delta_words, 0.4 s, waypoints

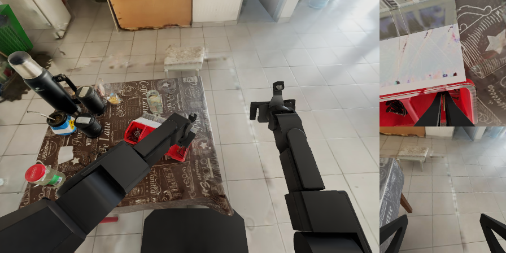R 291 516 394, 8 55 83, 99 -13 -1, 99. L -37 659 296, 0 100 2, 85 1 -53, 5. Base. Camera 704, 0 87 50, 100 0 0

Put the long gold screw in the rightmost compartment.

R right 0 L right 3 down 5 near 6 tipnear 1 close 5
